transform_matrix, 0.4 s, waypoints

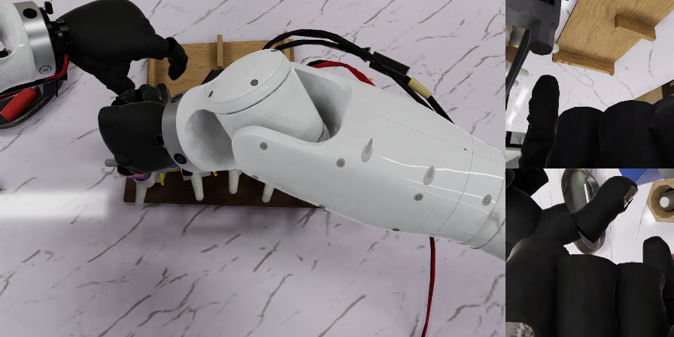R 413 131 150, 45 -1 -89, -2 -100 0, 33, tips -20 -119 209, -10 -159 203, -24 -125 103, -9 -127 94, 10 -120 89. L 478 134 151, -34 -41 -84, 79 -62 -2, 33, tips -9 137 198, -2 173 191, -15 136 94, 0 135 82, 16 127 79. Camera 151 -2 700, 35 2 -93, 0 -100 -2
right matrix: 0.894 -0.019 0.447 0.413 -0.015 -1.000 -0.012 0.131 0.448 0.004 -0.894 0.150; gripper: 0.033; thumb: -0.020 -0.119 0.209; index: -0.010 -0.159 0.203; middle: -0.024 -0.125 0.103; ring: -0.009 -0.127 0.094; little: 0.010 -0.120 0.089
left matrix: 0.511 0.788 -0.344 0.478 0.671 -0.615 -0.413 0.134 -0.537 -0.020 -0.843 0.151; gripper: 0.033; thumb: -0.009 0.137 0.198; index: -0.002 0.173 0.191; middle: -0.015 0.136 0.094; ring: 0.000 0.135 0.082; little: 0.016 0.127 0.079

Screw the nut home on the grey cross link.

right matrix: 0.864 0.242 0.441 0.370 0.220 -0.970 0.100 0.102 0.452 0.010 -0.892 0.140; gripper: 0.045; thumb: -0.025 -0.113 0.211; index: -0.013 -0.164 0.205
left matrix: 0.199 0.968 -0.150 0.419 0.771 -0.250 -0.585 0.177 -0.604 0.001 -0.797 0.156; gripper: 0.048; thumb: -0.016 0.130 0.201; index: -0.007 0.180 0.194
